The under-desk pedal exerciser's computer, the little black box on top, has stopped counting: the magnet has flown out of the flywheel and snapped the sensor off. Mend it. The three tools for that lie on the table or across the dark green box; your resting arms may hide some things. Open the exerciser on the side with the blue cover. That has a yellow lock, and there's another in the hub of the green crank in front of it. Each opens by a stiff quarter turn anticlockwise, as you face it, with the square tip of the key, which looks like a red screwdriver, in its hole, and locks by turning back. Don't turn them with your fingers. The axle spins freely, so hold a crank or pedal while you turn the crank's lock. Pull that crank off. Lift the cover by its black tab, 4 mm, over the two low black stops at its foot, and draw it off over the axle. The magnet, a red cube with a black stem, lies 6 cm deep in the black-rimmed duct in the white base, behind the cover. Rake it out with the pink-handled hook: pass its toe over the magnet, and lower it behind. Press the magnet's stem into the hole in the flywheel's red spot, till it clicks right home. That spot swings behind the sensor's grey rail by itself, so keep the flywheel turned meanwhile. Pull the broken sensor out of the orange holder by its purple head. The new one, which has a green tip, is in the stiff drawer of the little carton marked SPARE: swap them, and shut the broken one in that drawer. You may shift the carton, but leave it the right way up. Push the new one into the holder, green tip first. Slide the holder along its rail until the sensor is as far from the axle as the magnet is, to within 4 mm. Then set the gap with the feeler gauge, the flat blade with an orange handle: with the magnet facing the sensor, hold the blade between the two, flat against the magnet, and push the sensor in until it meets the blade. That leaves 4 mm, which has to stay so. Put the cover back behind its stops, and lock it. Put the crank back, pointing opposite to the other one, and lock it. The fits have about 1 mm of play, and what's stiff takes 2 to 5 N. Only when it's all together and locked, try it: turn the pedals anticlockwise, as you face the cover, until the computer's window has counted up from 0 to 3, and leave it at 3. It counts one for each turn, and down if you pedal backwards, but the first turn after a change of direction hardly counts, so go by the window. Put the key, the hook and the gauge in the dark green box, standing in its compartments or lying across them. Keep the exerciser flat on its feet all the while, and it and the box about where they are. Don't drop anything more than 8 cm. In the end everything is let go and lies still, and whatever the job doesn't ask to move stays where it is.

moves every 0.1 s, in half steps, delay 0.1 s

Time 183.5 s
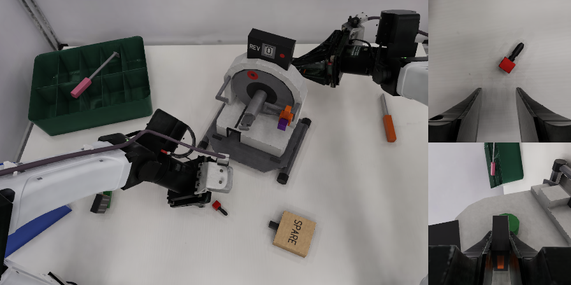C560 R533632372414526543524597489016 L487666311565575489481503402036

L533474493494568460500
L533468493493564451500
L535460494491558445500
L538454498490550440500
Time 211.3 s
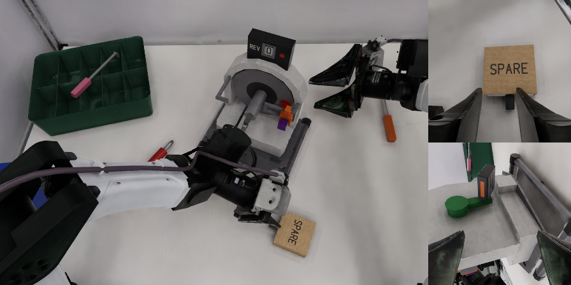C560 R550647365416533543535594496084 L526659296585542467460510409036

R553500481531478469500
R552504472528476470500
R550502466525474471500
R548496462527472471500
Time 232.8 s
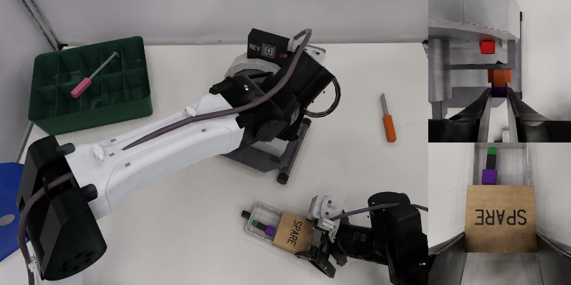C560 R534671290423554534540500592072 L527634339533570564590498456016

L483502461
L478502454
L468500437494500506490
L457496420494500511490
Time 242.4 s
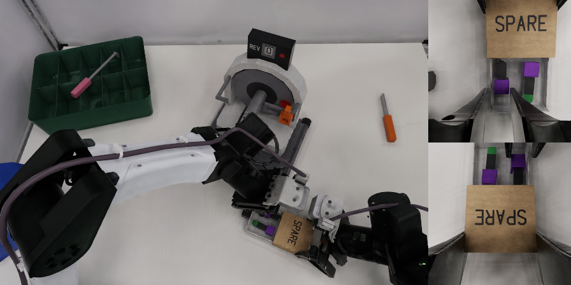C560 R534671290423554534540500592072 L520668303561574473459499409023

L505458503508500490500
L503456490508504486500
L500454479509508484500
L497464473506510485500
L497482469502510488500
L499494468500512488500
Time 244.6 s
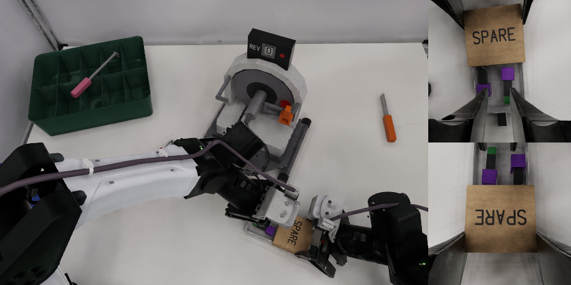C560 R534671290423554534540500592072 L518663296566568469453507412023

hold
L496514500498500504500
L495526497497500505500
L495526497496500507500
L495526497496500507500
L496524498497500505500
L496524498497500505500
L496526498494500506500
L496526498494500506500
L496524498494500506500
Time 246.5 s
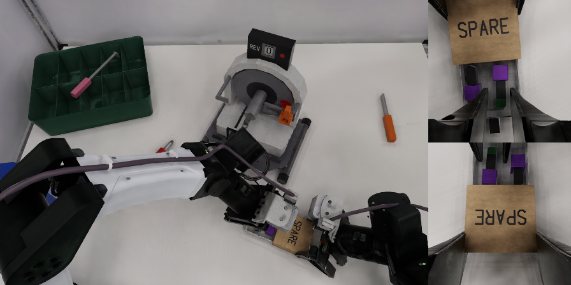C560 R534671290423554534540500592072 L517670295562571466452500412023

L499504502
hold
L500504500
L500504500499500502500
L500504500
L499506502
L500502500499500502477
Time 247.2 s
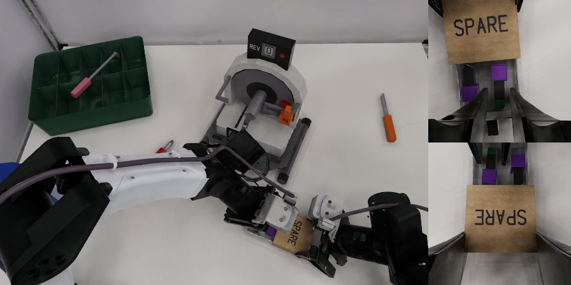C560 R534671290423554534540500592072 L516671295562571466452499412023

L501500503500500500477
L502498501500500500486
L501498503500500500491
L502498501500500500491
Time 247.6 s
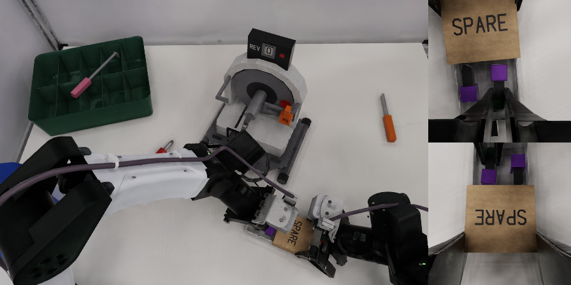C560 R534671290423554534540500592072 L517671295562571466452499412010

L502498501500500500491
L503482504502500496491
L503468506507500492491
L504452509508500489491
L503434511512500486491
L483414527518500480491
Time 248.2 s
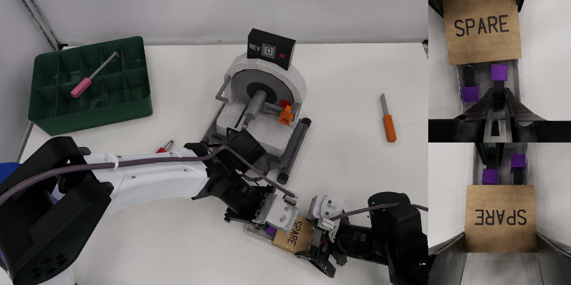C560 R534671290423554534540500592072 L517669295562570466452501413010

L461402542523500478491
L438426559525504488491
L421460566522508501491
L423494554518512512491
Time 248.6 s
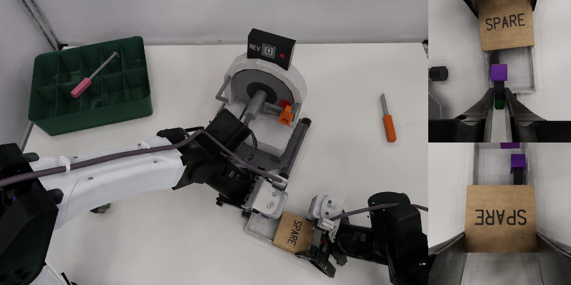C560 R534671290423554534540500592072 L512657304568568475452516414010

L423504549516516516491
L420508550517520519491
L420514545514518519491
L410516544513520523491
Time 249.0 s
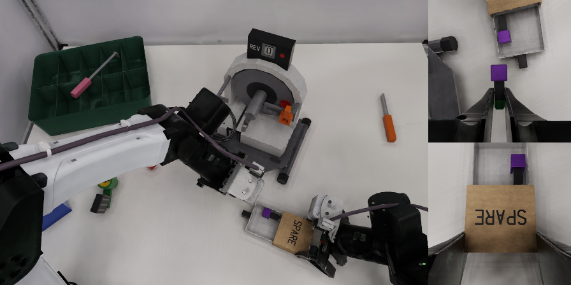C560 R534671290423554534540500592072 L503656312564573475445520419010

L403514540512522525491
L410512531508520523491
L410516523505522521491
L415518510500522521491
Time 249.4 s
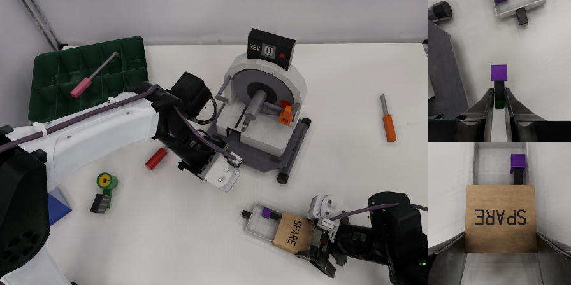C560 R534671290423554534540500592072 L493656319557578474437521425010

L419520506497522521491
L431518501497518519491
L444522494493514517491
L457526488491510516491
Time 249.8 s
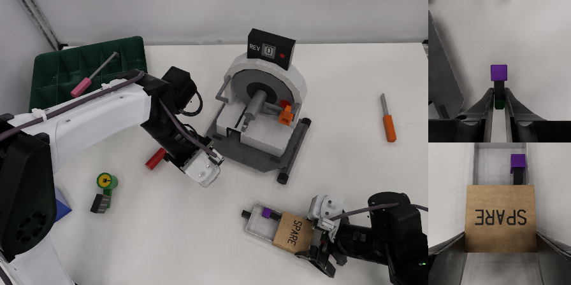C560 R534671290423554534540500592072 L485658322551580469430518431010

L464530487490506515491
L467528489490502515491
L468524492492500514491
L470522493492500514491
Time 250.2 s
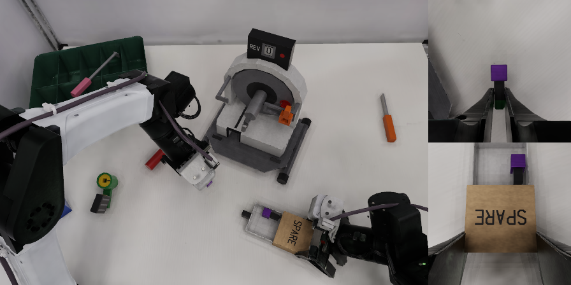C560 R534671290423554534540500592072 L484662320548580464428513432010

L470522493492500514491
L470522493492500514491
L472516494493500512491
L473510495494500511491
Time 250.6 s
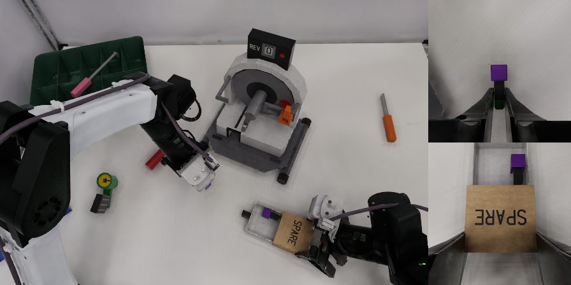C560 R534671290423554534540500592072 L483665320547580462427511433010

L475504495497498510491
L475504495497498510491
L476504494496498511491
L476504494496498511491
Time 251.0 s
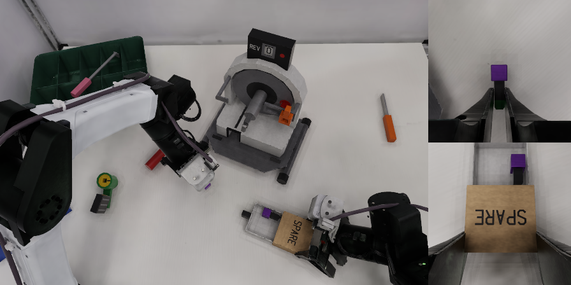C560 R534671290423554534540500592072 L483665320546580462427510433011

L478504495495498509491
L484504496496498507491
L490502497
L496502498
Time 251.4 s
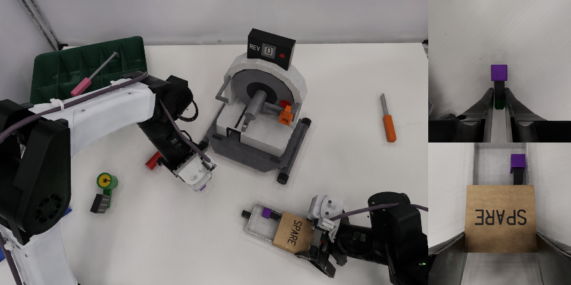C560 R534671290423554534540500592072 L480665320543581461427507432011

hold
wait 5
L500516496496500503491
L498532492494500506491
L497540489492500507491
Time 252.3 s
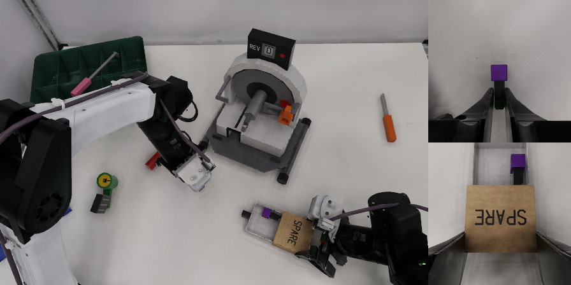C560 R534671290423554534540500592072 L479666319542581460427504432011

L497538489492500507491
L499524493495500504491
L500514496
L502506496
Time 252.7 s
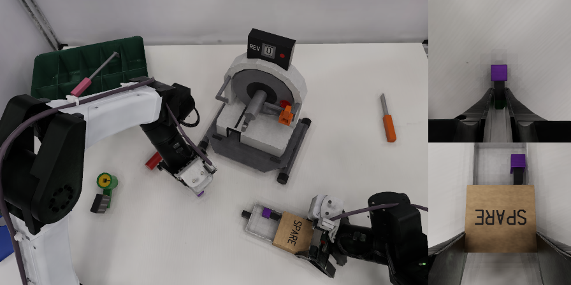C560 R534671290423554534540500592072 L479671318540581457427500432011

L501506498
L502506496502500501514
L499504497502500501513
L499504497502500501512
L498504495
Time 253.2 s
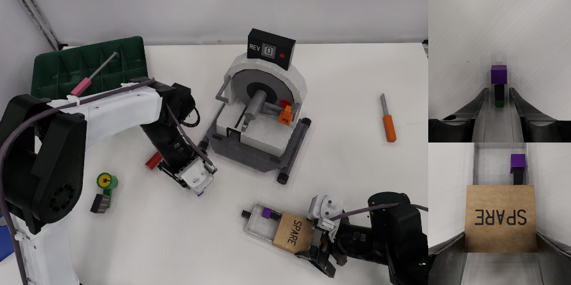C560 R534671290423554534540500592072 L479671319540581457427500432022

L500500496
hold
L500496500
L502466508510500494500
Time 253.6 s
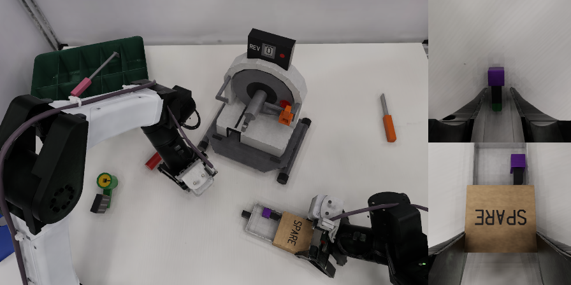C560 R534671290423554534540500592072 L479672318540581457427500432022

L507436515519500490500
L524424518522492480512
L541420520523484474512
L562452507509474466509
L581482494494468460500
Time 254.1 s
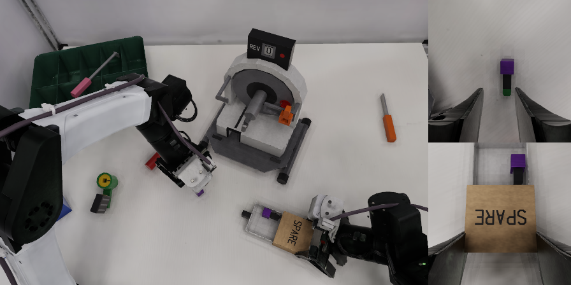C560 R534671290423554534540500592072 L481662320547583469431513429034

L593498485484468455500
L598494483479468450500
L599476481478470445500
L599464477477474442500
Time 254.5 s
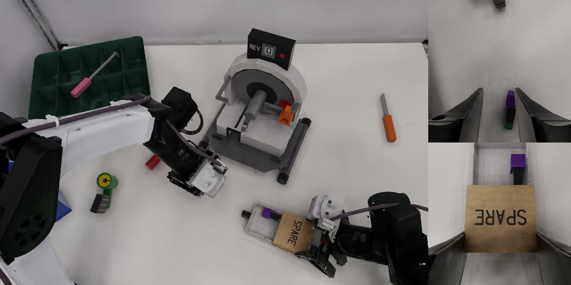C560 R534671290423554534540500592072 L490667315562572469444512418034

L592450469474480440500
L589444462471484441500
L575462463470490451500
L561478467472494464500
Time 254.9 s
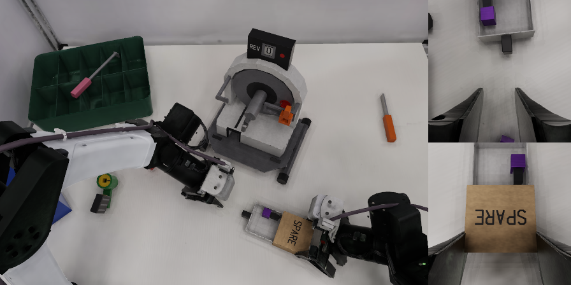C560 R534671290423554534540500592072 L499667307577554468457509410034

L548488479479498472500
L535502485481500480500
L526514487483502489500
L522518489486502492500
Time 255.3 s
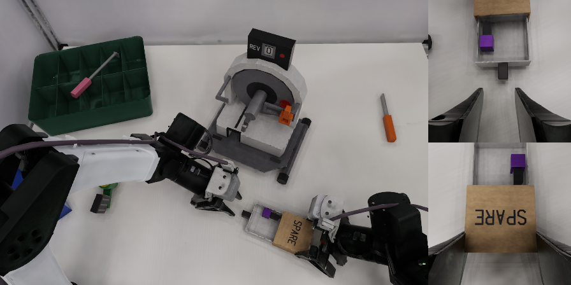C560 R534671290423554534540500592072 L504668305581547466460503409034

L520514488488504493500
L517510489490504492500
L515504493493504492500
L519498494494504490500
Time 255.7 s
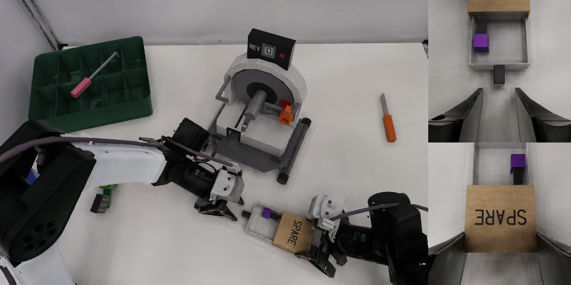C560 R534671290423554534540500592072 L505671303581547464460499408034

L523494492497504489500
L526496489497504489500
L524496490497504489500
L519496494496504491500
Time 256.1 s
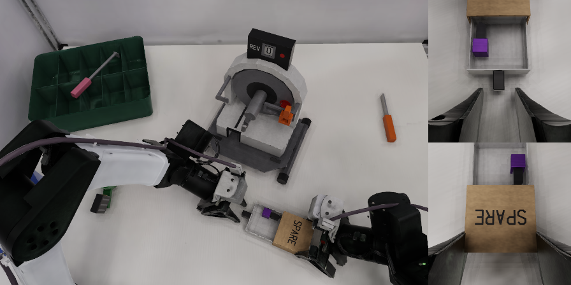C560 R534671290423554534540500592072 L507671302581546463459499409034

L514496499498502492500
L512496500498502492500
L511496501499502490500
L510496499498504492500
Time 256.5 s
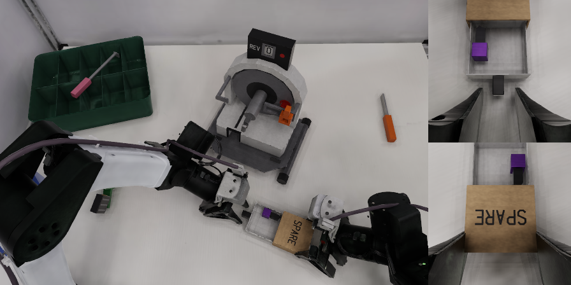C560 R534671290423554534540500592072 L507671302581546464460499408034

L508496498498504492500
L506496497498504495500
L504494500
L504494502
